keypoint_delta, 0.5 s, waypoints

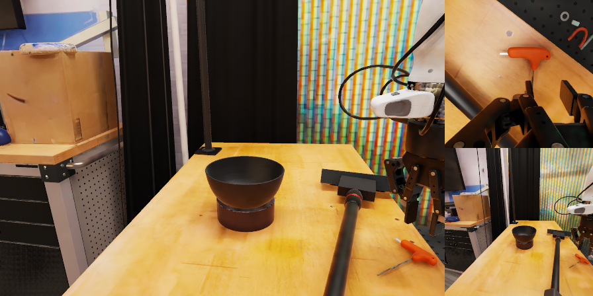R 307 253 394, 2 100 0, 39 -1 -92, 36. Camera 335, -1 29 96, 100 4 0

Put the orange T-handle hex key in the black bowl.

R499565505499499496496500505
